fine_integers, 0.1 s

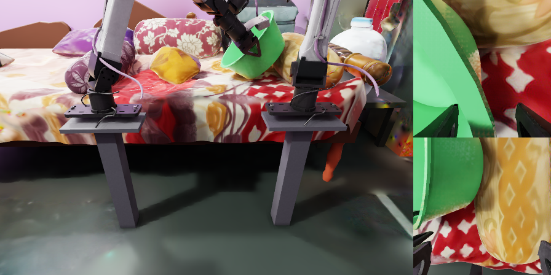R 276 -327 721, 45 0 -89, -2 -100 -1, 90. L 284 -190 554, 26 -71 -66, -97 -17 -20, 47. Camera -632 1 729, 86 -1 -51, -2 -100 0
27608,-32717,72081,-30486,418,-7330,8960,28407,-19049,55366,18868,-17247,10349,4694

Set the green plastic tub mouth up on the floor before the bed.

27608,-32716,72083,-30485,418,-7331,8960,29230,-19717,55052,19071,-17001,10598,2229
